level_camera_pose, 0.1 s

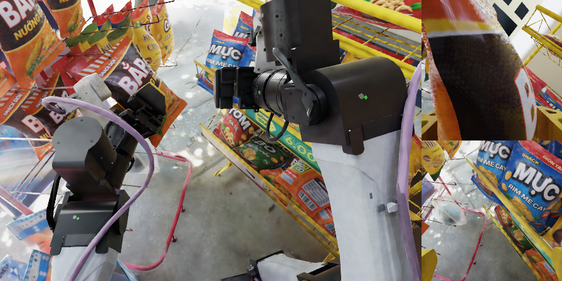R 78 283 359, -14 58 80, 99 7 12, 94. L -133 306 364, 14 -8 99, 77 -62 -16, 65. Camera 1272, 0 77 64, 100 -1 0
R519571340486558580599507512094 L467577341514492599577438484065

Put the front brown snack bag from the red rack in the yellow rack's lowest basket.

L476580338526501597566427483062
